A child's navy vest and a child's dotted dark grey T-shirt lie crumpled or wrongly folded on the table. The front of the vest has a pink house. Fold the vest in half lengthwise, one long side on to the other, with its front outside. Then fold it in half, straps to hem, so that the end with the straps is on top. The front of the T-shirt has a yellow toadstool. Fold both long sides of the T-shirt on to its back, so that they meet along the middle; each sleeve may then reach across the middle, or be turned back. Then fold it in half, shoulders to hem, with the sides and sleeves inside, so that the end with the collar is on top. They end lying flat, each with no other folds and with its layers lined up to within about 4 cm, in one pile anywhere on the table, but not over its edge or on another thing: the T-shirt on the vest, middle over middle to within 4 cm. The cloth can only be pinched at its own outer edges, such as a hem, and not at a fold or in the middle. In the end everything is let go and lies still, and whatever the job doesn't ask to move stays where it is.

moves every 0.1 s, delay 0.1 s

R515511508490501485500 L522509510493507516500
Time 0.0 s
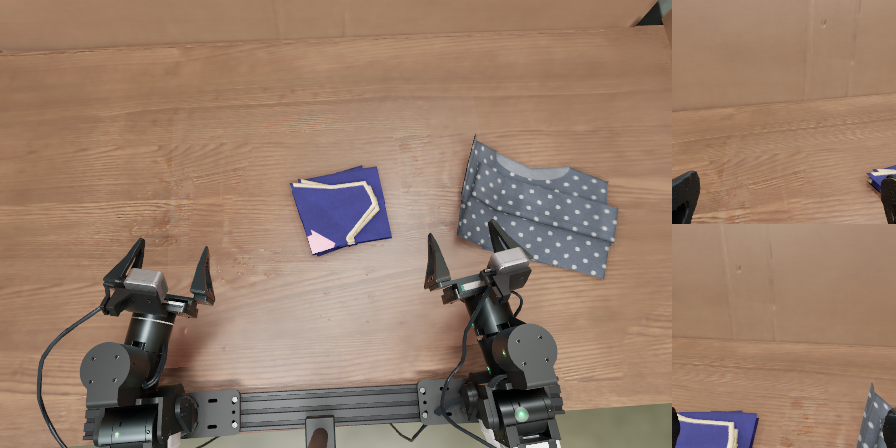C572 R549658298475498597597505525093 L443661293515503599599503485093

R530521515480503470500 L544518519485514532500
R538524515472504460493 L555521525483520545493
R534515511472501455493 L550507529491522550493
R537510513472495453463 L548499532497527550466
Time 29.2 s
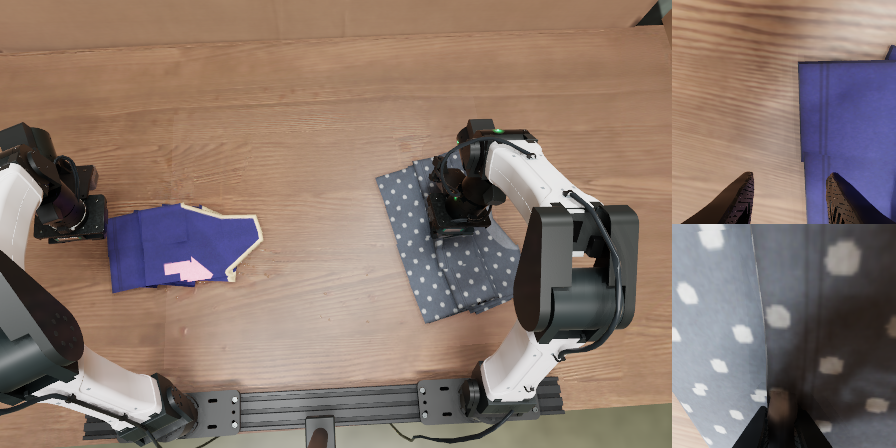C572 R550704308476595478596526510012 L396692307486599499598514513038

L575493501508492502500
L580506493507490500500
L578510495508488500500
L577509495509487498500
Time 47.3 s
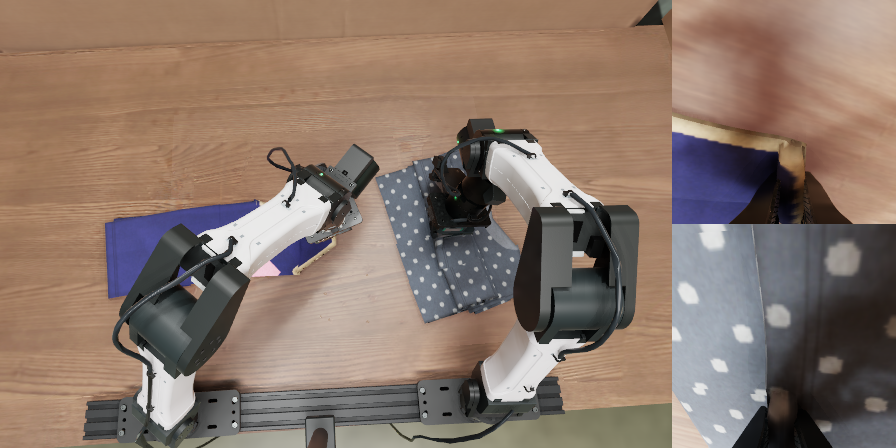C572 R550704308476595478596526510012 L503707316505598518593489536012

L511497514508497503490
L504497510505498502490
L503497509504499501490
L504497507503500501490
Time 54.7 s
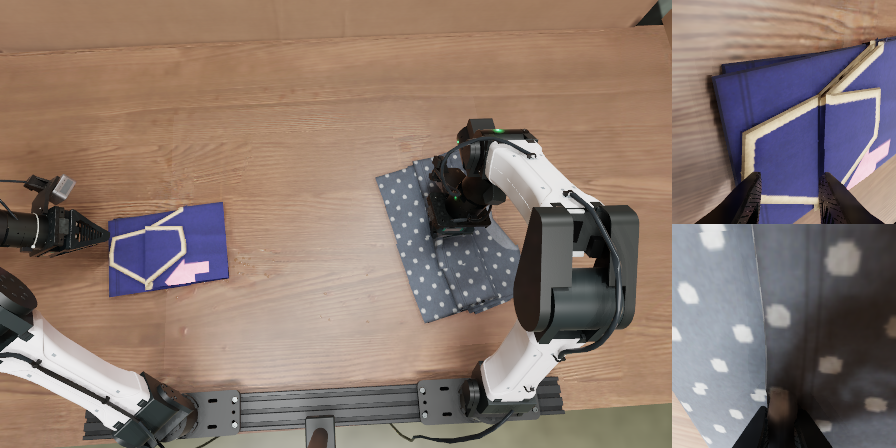C572 R550704308476595478596526510012 L398696305562577512578437503033

L501480501499500503500
L508468503498500505500
L527471504497498516500
L542481505497496526500
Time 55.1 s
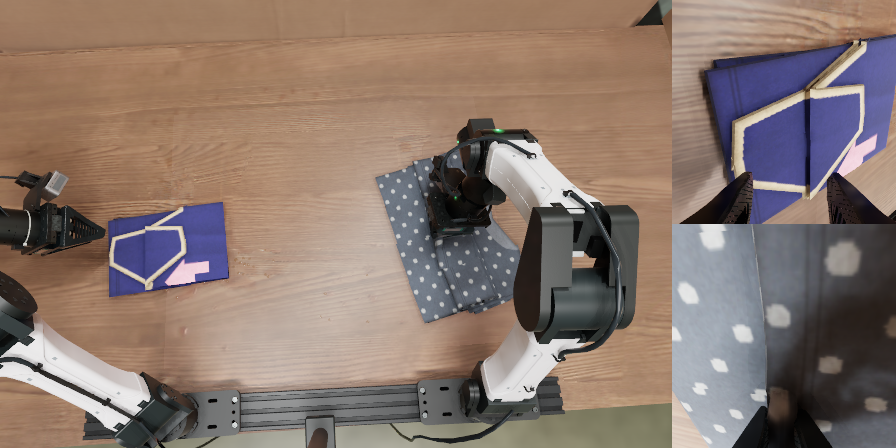C572 R550704308476595478596526510012 L399689306559579513580440503039

L562500499497489531500
L569516491497481532500
L564528485500473526500
L555534483505467521500
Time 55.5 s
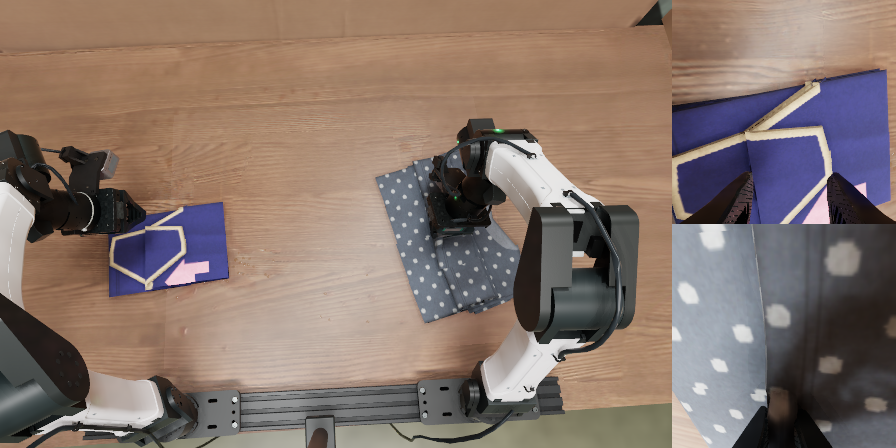C572 R550704308476595478596526510012 L420685312527592527596472497039

L527529482501471513500
L503523481494477507500
L489517489493483504500
L491514492495490504500
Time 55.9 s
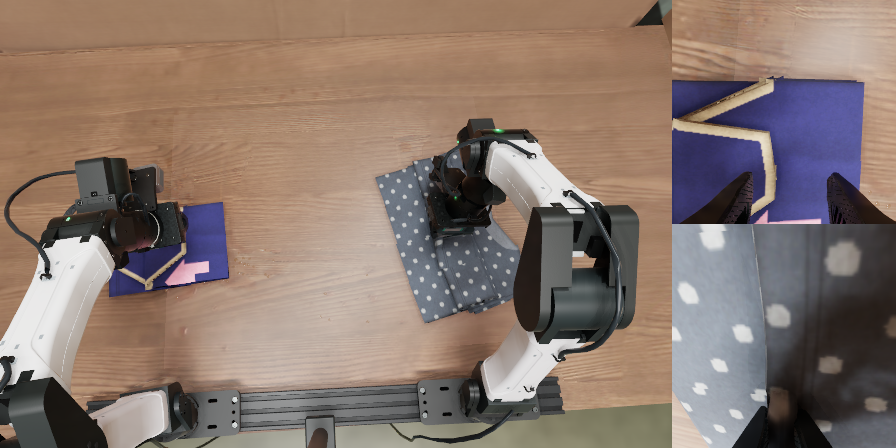C572 R550704308476595478596526510012 L432689310510593537598484515039

L494514492495493503500
L495514492495495503500
L497511493496497502500
L499508496497499501500
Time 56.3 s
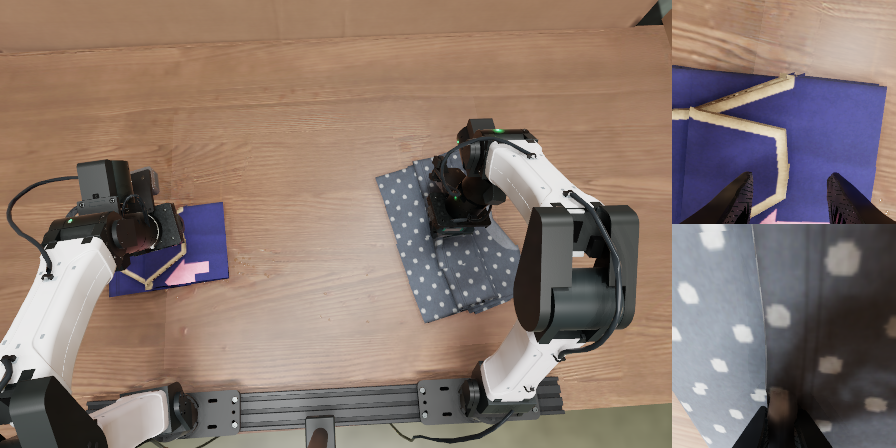C572 R550704308476595478596526510012 L430691308506593535597486522039

L500506498
L501504499
L502503499
L502501500
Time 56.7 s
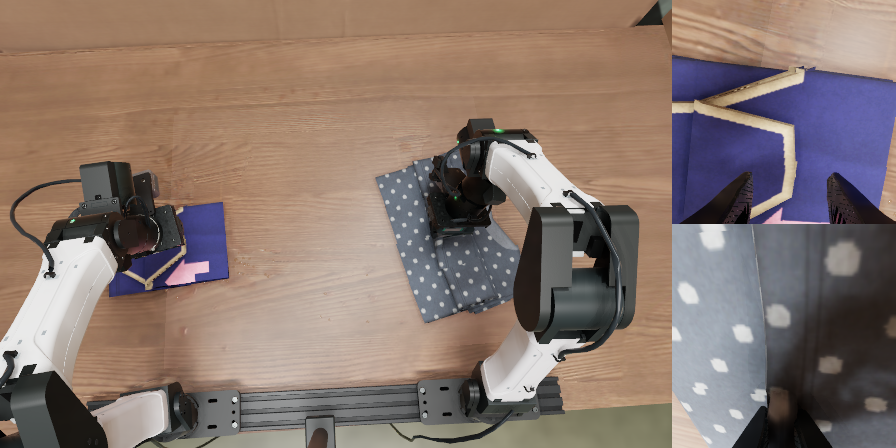C572 R550704308476595478596526510012 L430692308504594533596487523039

hold
hold
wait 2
L501514503501500500486
L502528506501500500486
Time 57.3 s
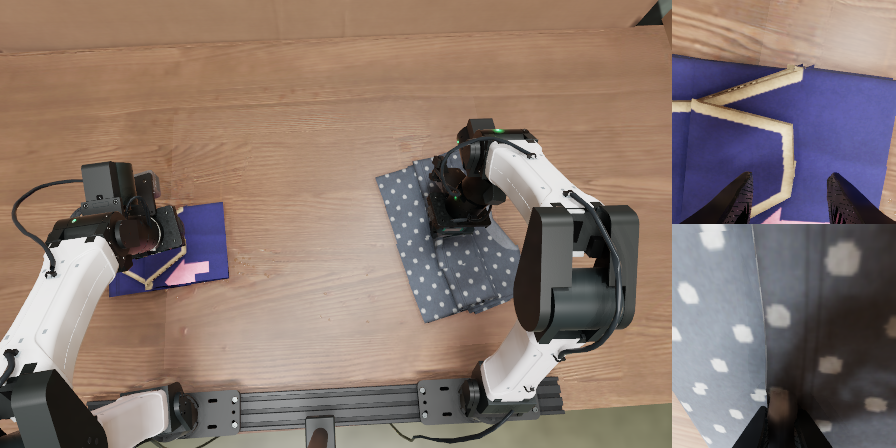C572 R550704308476595478596526510012 L430693308504594534596487523036

L502533500498500500493
L502527496496500500500
L500514498
L499508500
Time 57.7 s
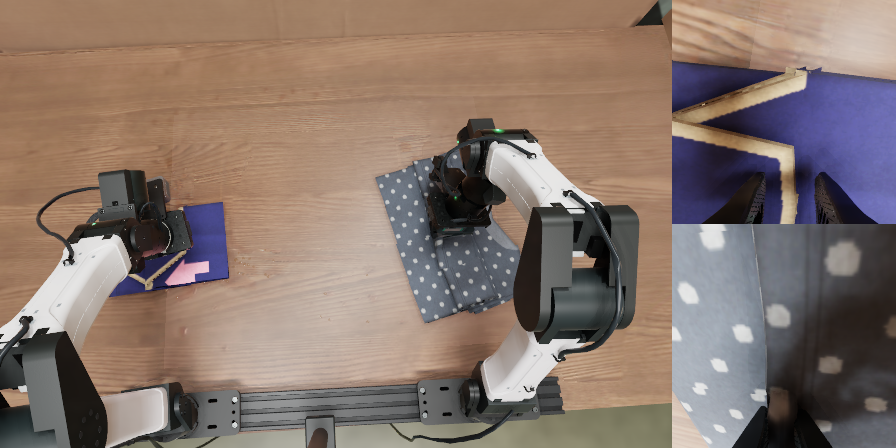C572 R550704308476595478596526510012 L431702309505594534597487522027

L499504499
L499504498
L499504497
L499504497
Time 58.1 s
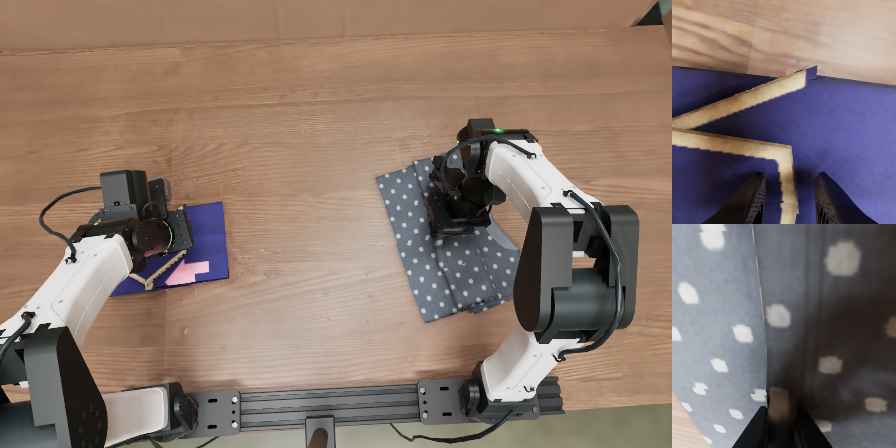C572 R550704308476595478596526510012 L431702310505594534597487522027

L499504497
L499504497
L499504497
L499504497
L499503497
L499503497
L499503497
L500503497
L500502497
L500502498
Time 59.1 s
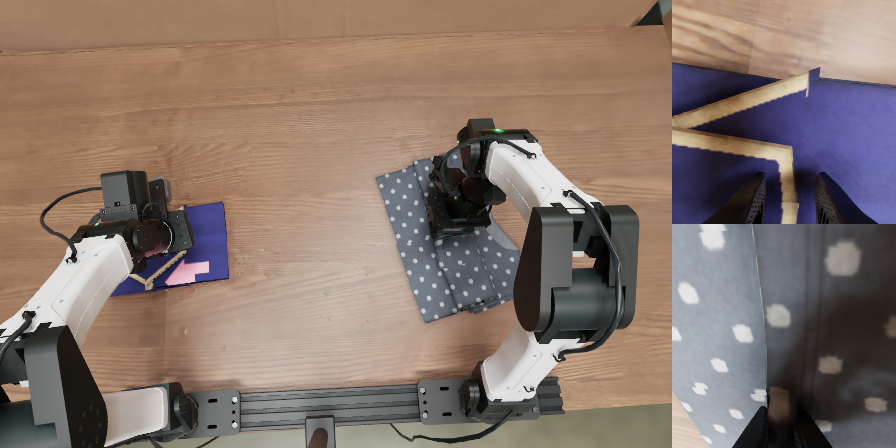C572 R550704308476595478596526510012 L431703310504594534597487522027

L500502498
L501501498
L501501498
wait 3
L501501499500500499474
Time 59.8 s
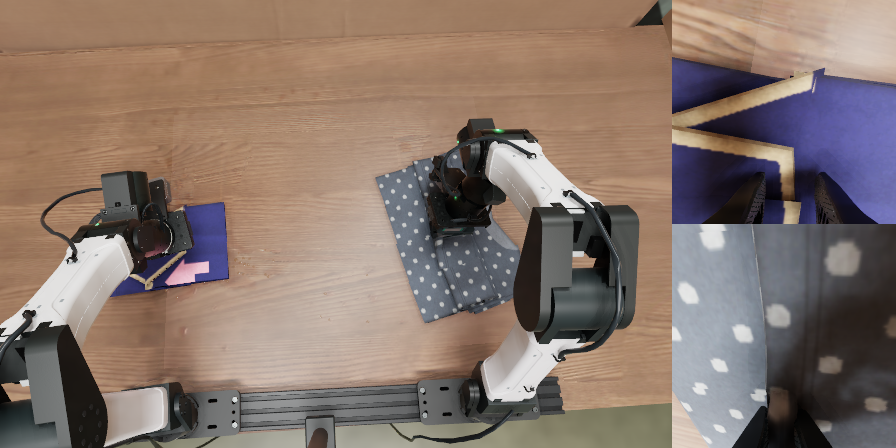C572 R550704308476595478596526510012 L430703309504594534597488523027

L501501499500500499474
L502500500500500499490
L501499501501500499489
L501499501501501499489
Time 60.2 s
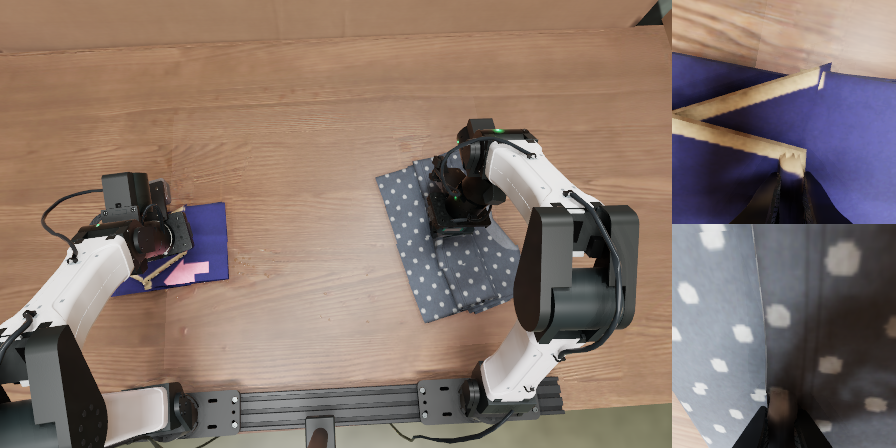C572 R550704308476595478596526510012 L430703309503594533597489523011

hold
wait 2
L501499501
hold
hold
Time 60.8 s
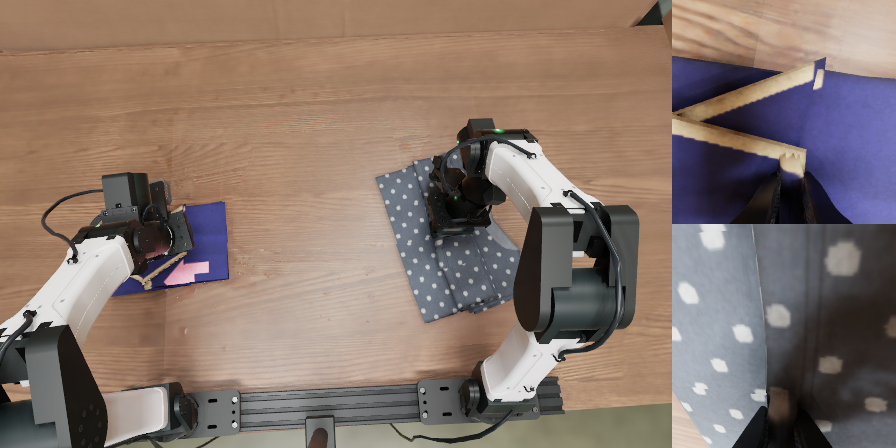C572 R550704308476595478596526510012 L430704309504594534597488523011

hold
hold
hold
hold
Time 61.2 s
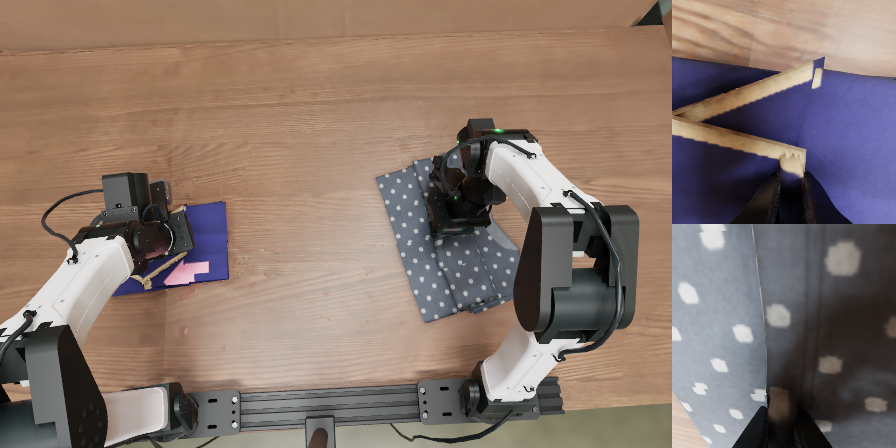C572 R550704308476595478596526510012 L431704309505594534597487522011

hold
R500500500500500500519 L492485500503500479490
R500500500500500500519 L485471500505500457490
R501496501500500500518 L479459503509501443490
R502492502500500500505 L480450514516503439490
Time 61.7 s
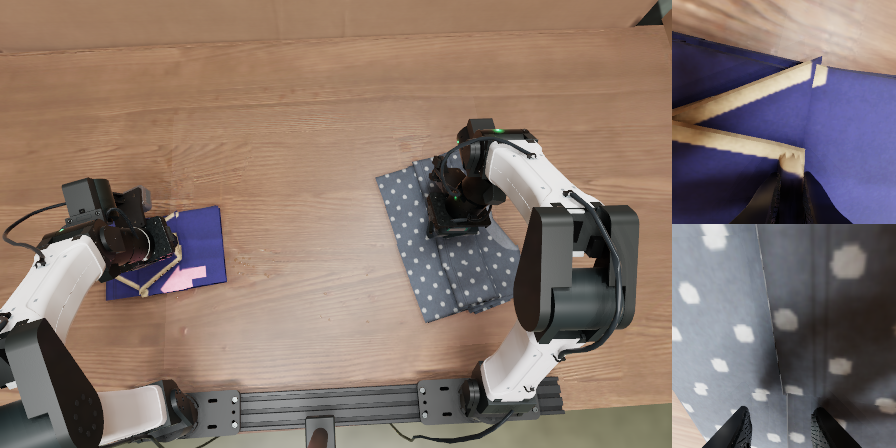C572 R550704308476595478596526510030 L426702304527591530588464530012

R500486502505500497500 L476446522522505448490
R499481503511499495500 L467446527527505459490
R501482502518499490500 L457460527528505476490
R501488497521499486500 L449476524528505490490
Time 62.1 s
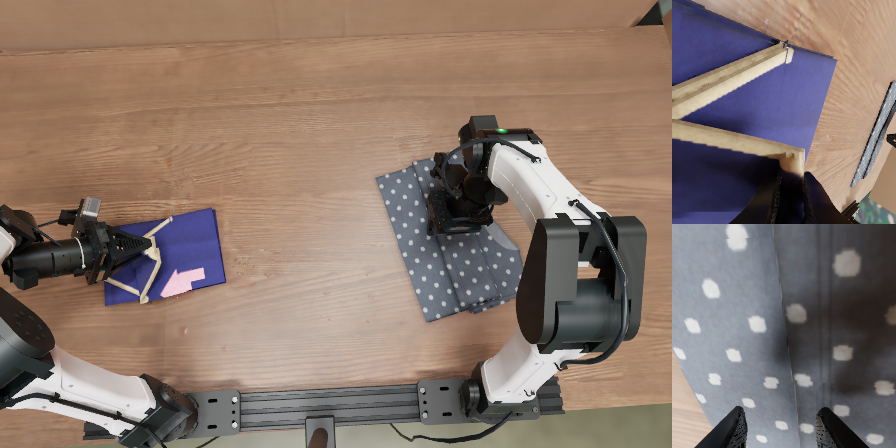C572 R550700309478596486596524513033 L419692302574558533548419534012

R503496492521500483500 L450493518524506503490
R507500491521501482500 L451505513520507510490
R509501492513503486500 L457513509515507517490
R510502493505504490500 L461520505511508522490
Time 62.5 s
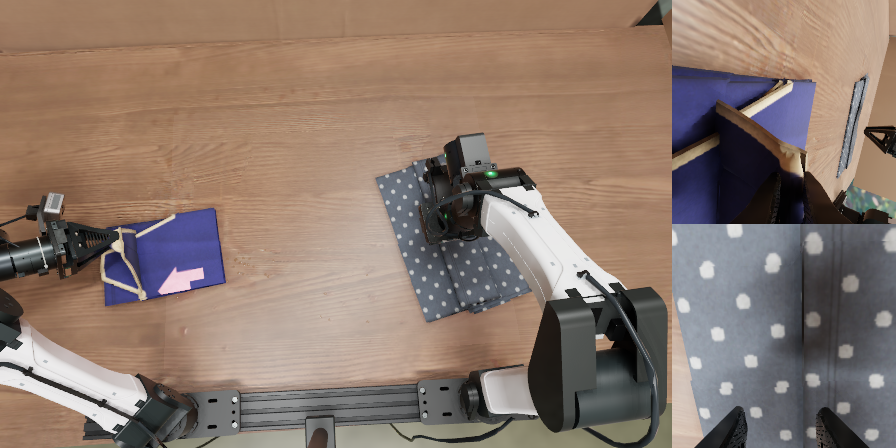C572 R548697309490599512598508520033 L405692305579547539543412519012

R509504496501503494500 L472514503507506519490
R506504497500502496500 L481506502503505513490
R504503497500502497500 L486500503502503508490
R503502497 L487498505502502507490
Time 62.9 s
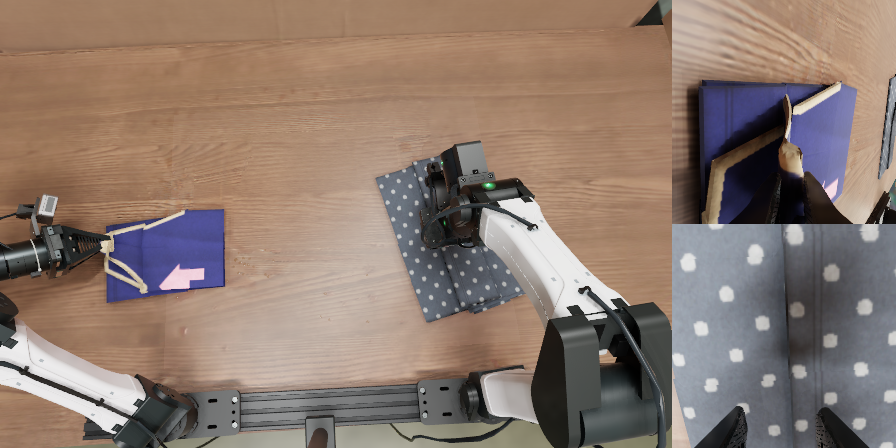C572 R550697308495599515598503519033 L400697304575555538555417512012

R502502498 L487497506503501506490
L487497507503500505490
L490497506503500504490
L493498504502500503490
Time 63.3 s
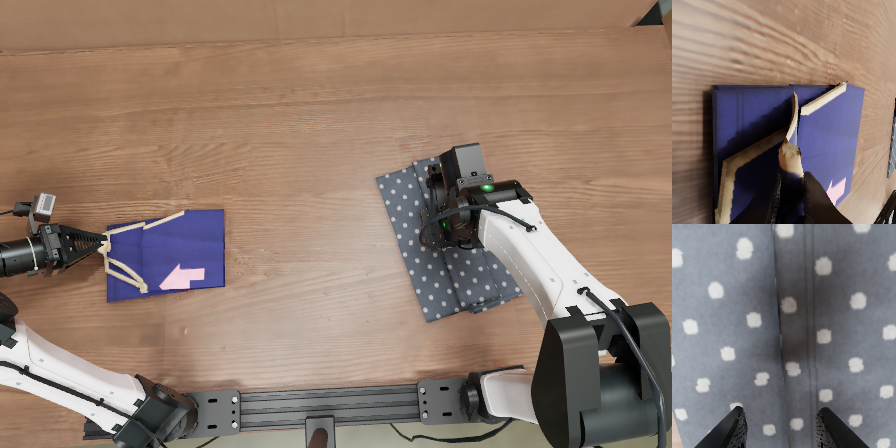C572 R551698308497599515599501517033 L398697305573557537558419510012

L496499502
L498499501
hold
hold
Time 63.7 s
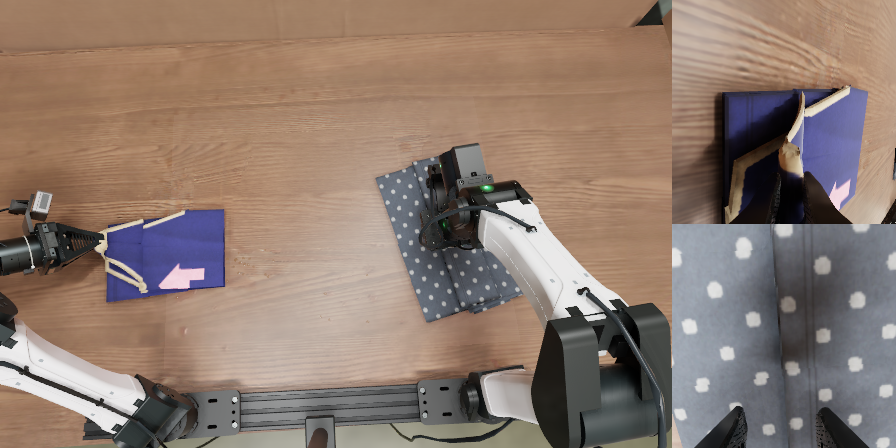C572 R551698308497599515599500517033 L397697305572558537560420509012

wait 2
R501503499500499500493 L500499501500500500521
R503507499500498500493 L500499501500500500521
R504510498500497500500 L497497499500500500524
R505511498499497500500 L495495497500500499509
R504512497498496500500 L487486488501500501505
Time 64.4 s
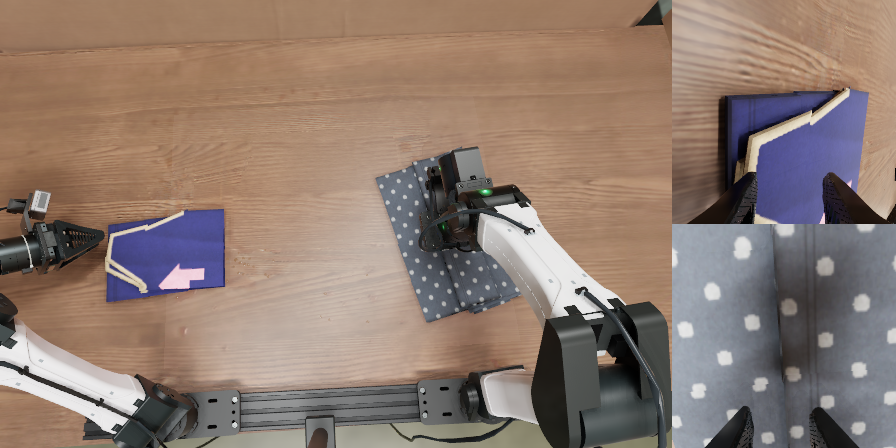C572 R551700308497599517598500518027 L396696305571559538560421509037

R504512498498497500500 L481479480501501503500
R504513497498497500500 L490475469504503514500
R504513497497498500500 L501473462507505524500
R504513496496498500500 L522468452509508535500
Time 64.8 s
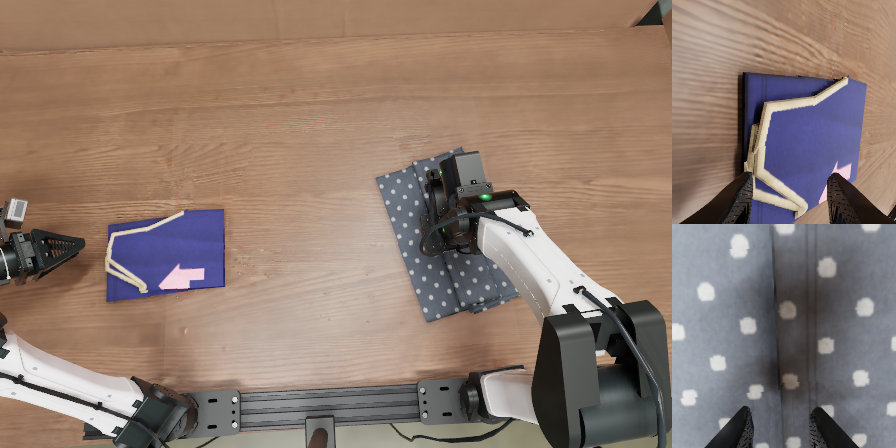C572 R551702308497598518598500520027 L391691299567562540565425508039

R503512497496498501500 L534467445509508542500
R502512497497498501500 L540472442506506542500
R502511497497498501500 L539478442504504541500
R502510496496499500500 L534486447503502537500
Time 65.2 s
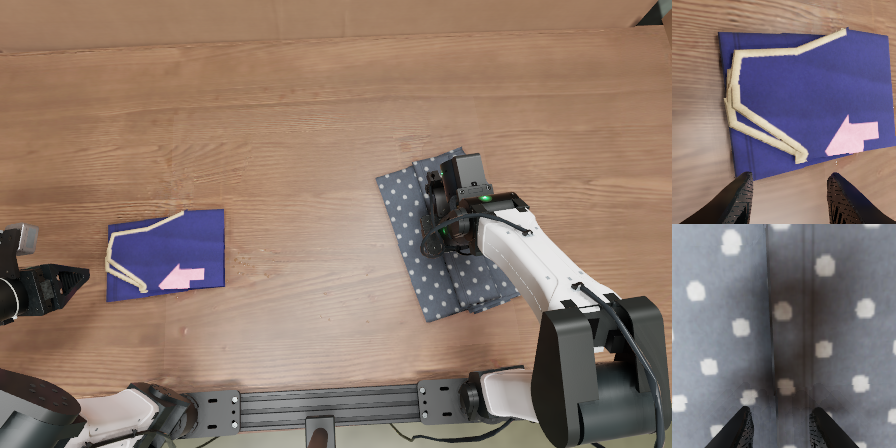C572 R552703308497598519598499520027 L401678283535581547593463495039

R502509496496499500500 L531490450502501535500
R502508497496499500500 L519498467499500522500
R501507497497499501500 L510506481497500510500
R501507497497499501500 L505513490495500500500
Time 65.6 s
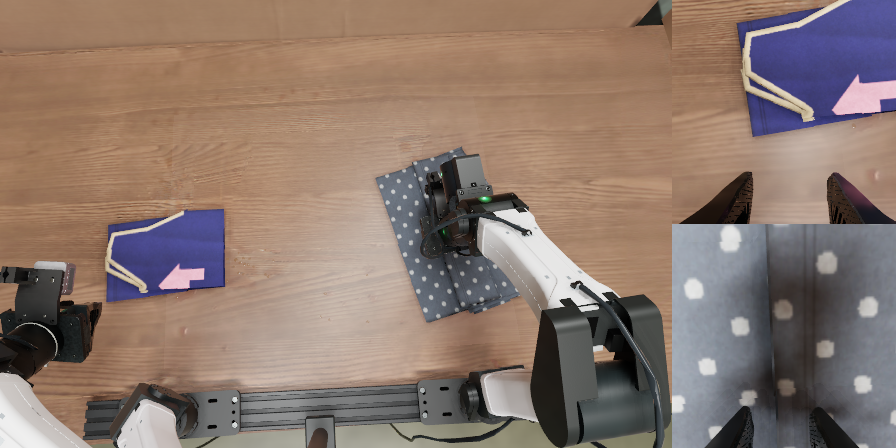C572 R552704308497598518598499520027 L409670271503585552600501493039

R501506498 L506514492495500497500
R501504498 L506511493496499497500
R500502499 L506510494497499497500
L505508495498499498500
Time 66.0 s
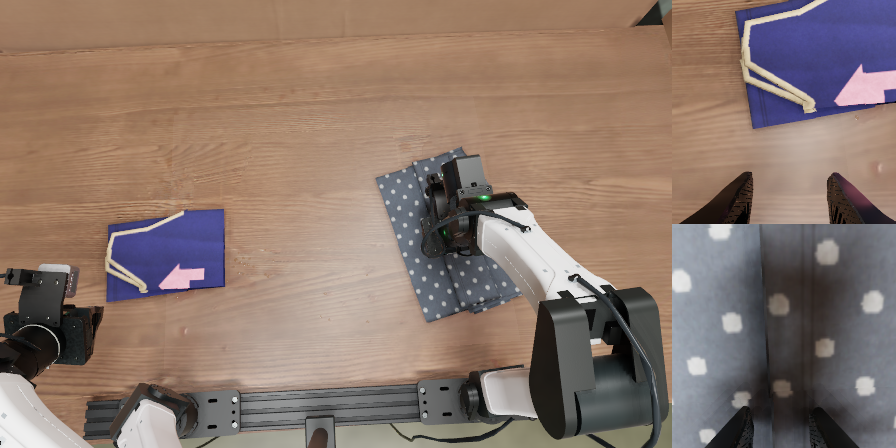C572 R553705307497599516598500521027 L409673270503587550600500493039

L504504497
L502501498
hold
hold
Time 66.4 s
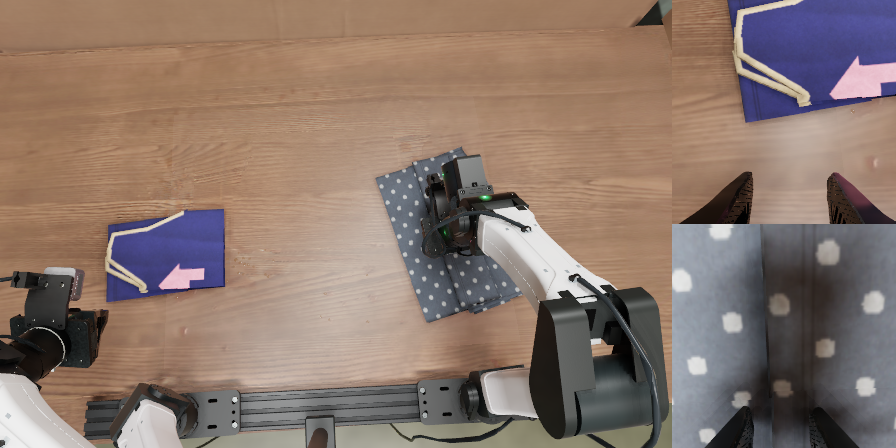C572 R553705307496599516598500521027 L410674269504587548600499493039

hold
R500501499499500500473
R500501499499500500473
R500501498499500499489
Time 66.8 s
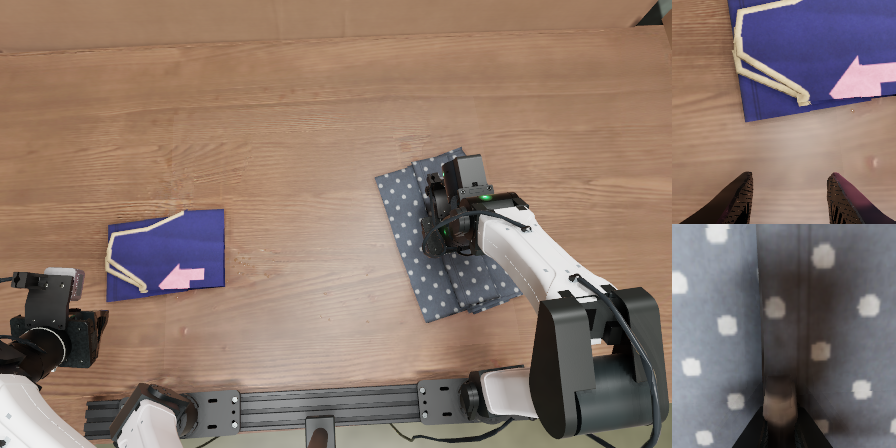C572 R552705308496599516598501521012 L410674269504587548600499493039

R500500499499500499489
R500500499499500499489
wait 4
R499480503498502511490
R498460505496503522490
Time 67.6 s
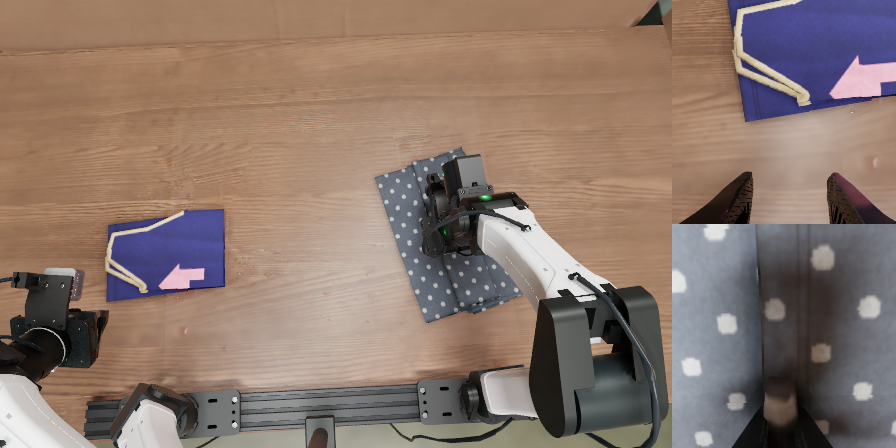C572 R553705307496599514598501521012 L410674269504587548600499493039

R493442513500504531490
R485430524506502534490
R477425520508500531490
R473423517509499528490
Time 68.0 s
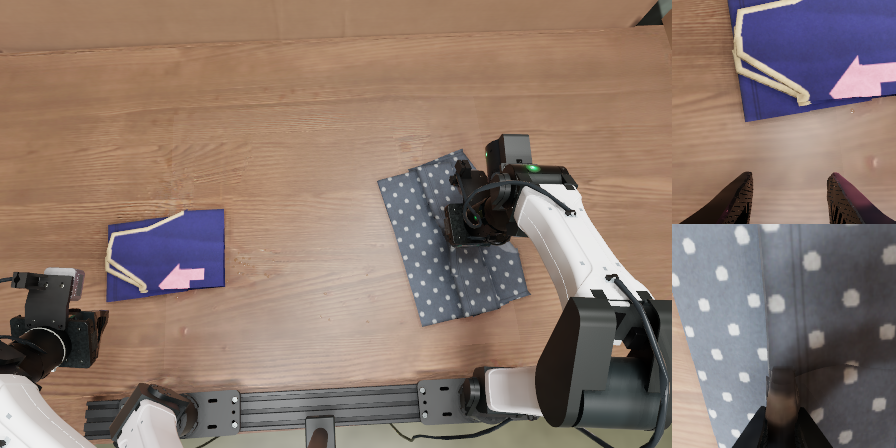C572 R554692305472596502596527510012 L410674269504587548600499493039

R468424513510498522490
R465425512511499518490
R455430508511499514490
R446435504510500512490
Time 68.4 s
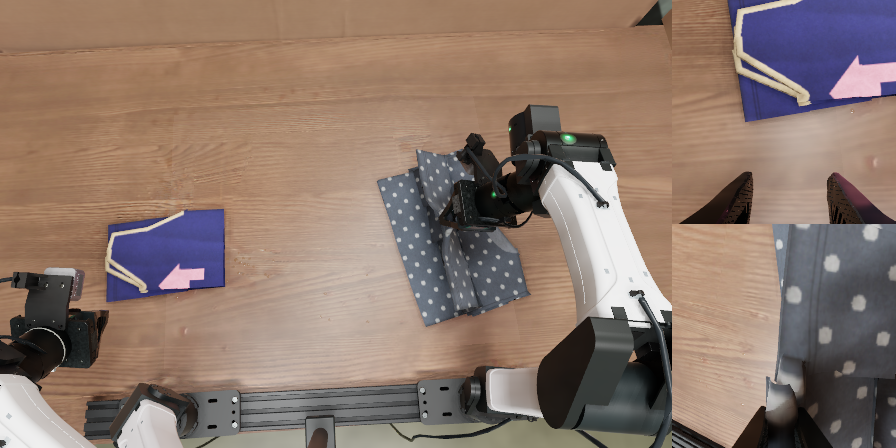C572 R546673306454589502588546510012 L410674269504587548600499493039

R438451500507501510490
R435464499505503508490
R432483498504505506490
R432495499504506504490
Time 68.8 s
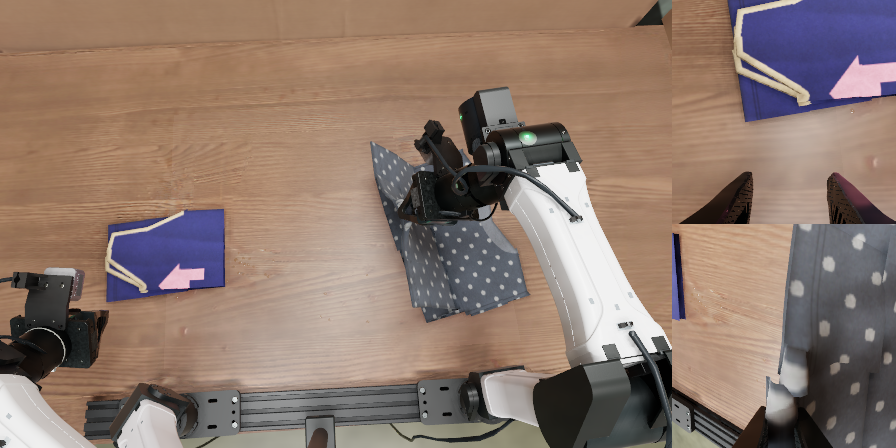C572 R526663306448585503584551516012 L410674269504587548600499493039

R439512495502507499490
R446525492499508493490
R452537496500508488490
R455546500501508483490
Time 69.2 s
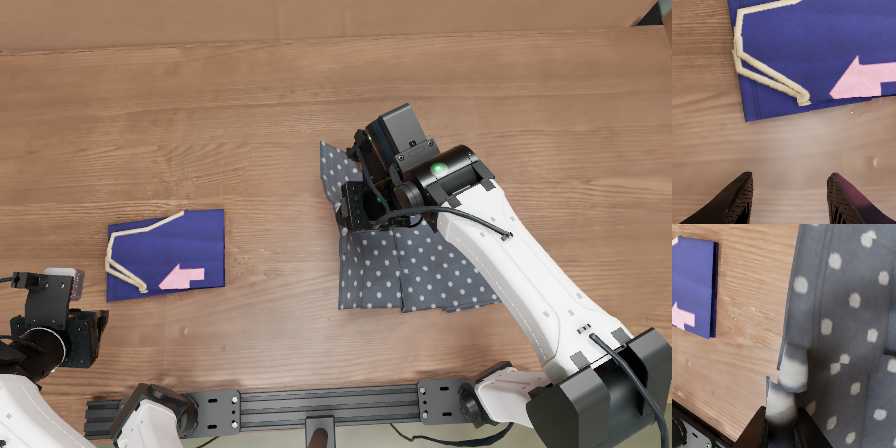C572 R503668304449586506585549520012 L410674269504587548600499493039

R463550502502508481490
R466546506505508480490
R468538512508508482490
R466531517510506484490
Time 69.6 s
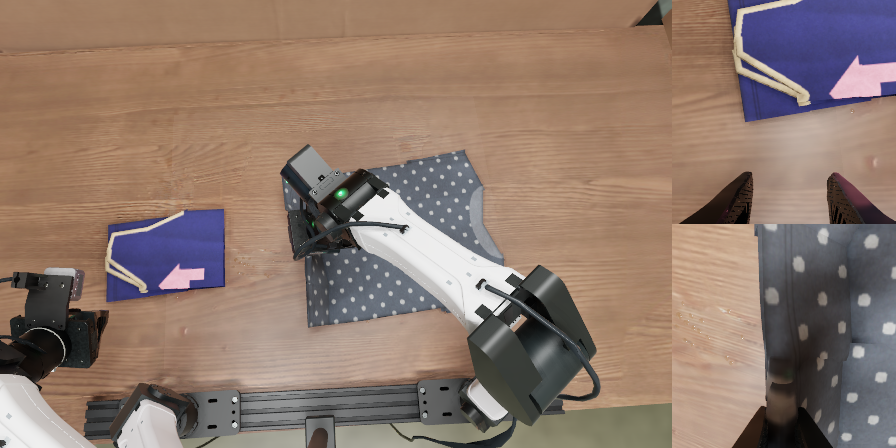C572 R489689300470595503594530518012 L410674269504587548600499493039

R468525518510506488490
R469522517510505492490
R471516515509504496490
R469512514508504499490
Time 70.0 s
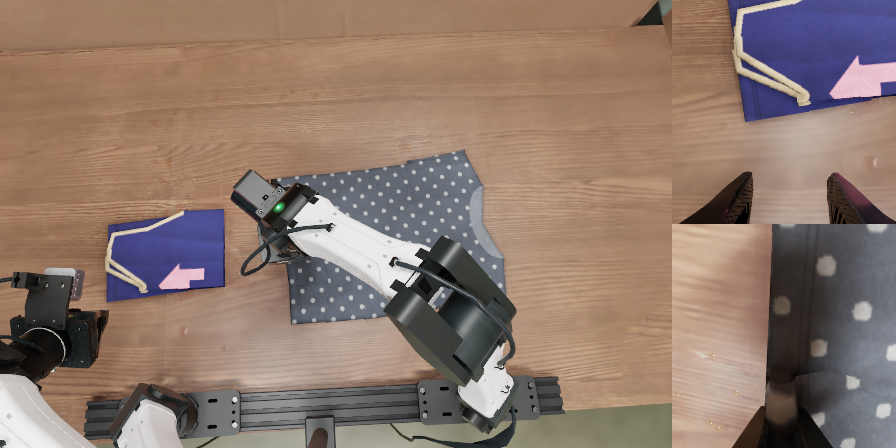C572 R480703301486599506598513517012 L410674269504587548600499493039

R476502513507503502490
R483494511507503503490
R491492508505502503490
R492492508504502503490
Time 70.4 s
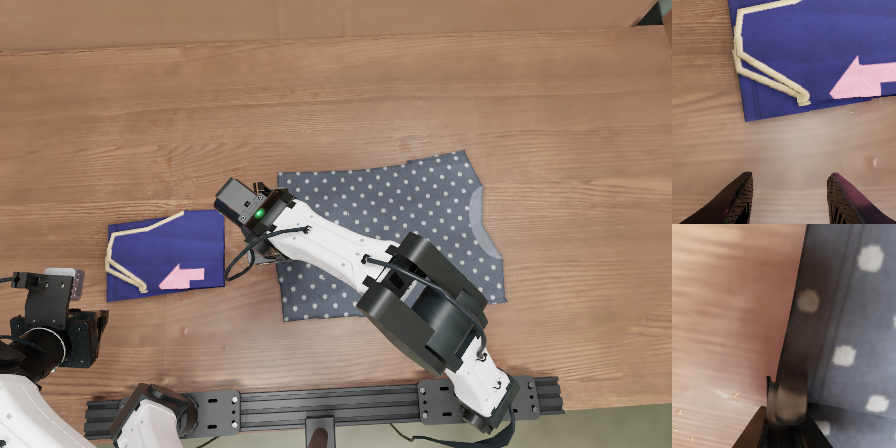C572 R475707302488599510598511516012 L410674269504587548600499493039

R492492507504501503490
R492493507504501502490
R493493506503501502490
R494493505503501502490
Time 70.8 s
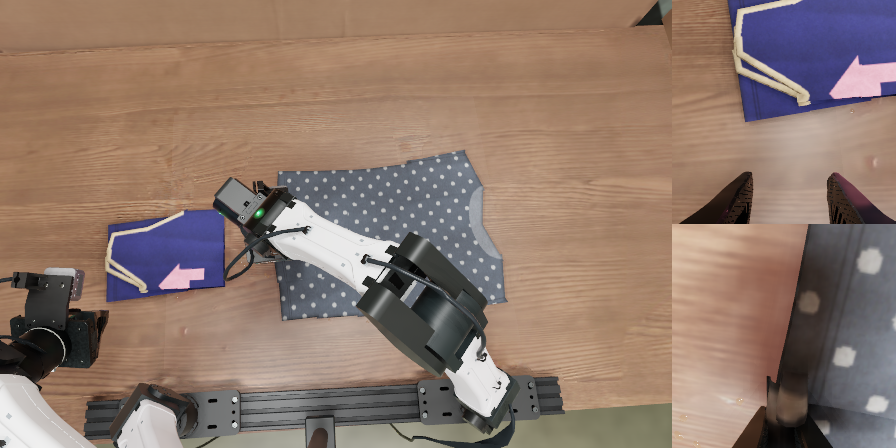C572 R475706303487599511598511516012 L410674269504587548600499493039

R496495503
R498497501
R498497501
R499497501
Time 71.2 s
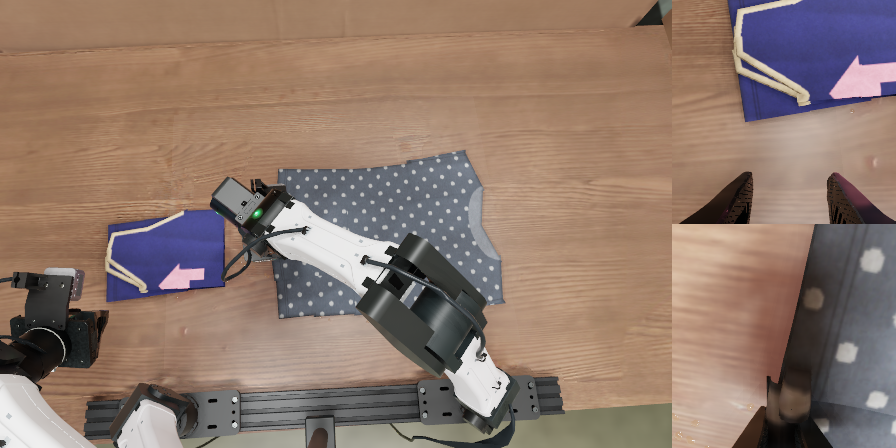C572 R474706304486598513598512515012 L410674269504587548600499493039

R499497501
R499498500
R499498500
R500498500
R499498500
R500498500
R500498500
R500498500
R500498500
R500498500
R500498500
R500498500500500500521
R500498500500500500521
R500498500500500500516
R500498500
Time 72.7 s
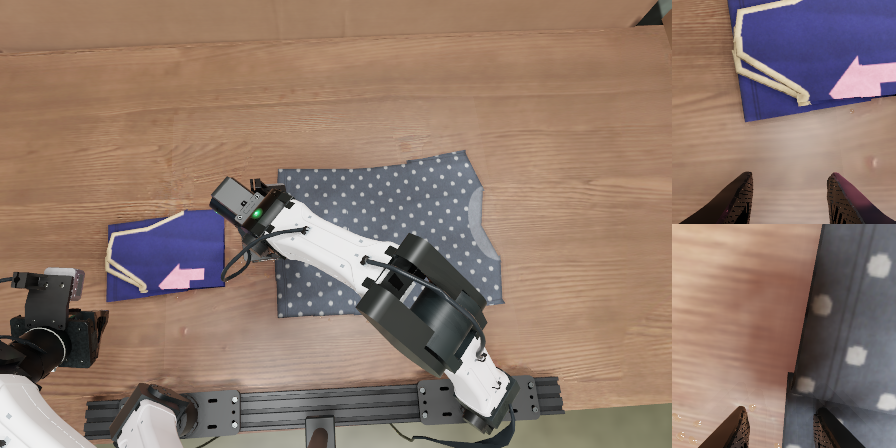C572 R473706304486598513598512515031 L410674269504587548600499493039

R499498500
hold
R501495499500500500508 L520505519496511501500
R502492498500500500508 L540511538492521503500
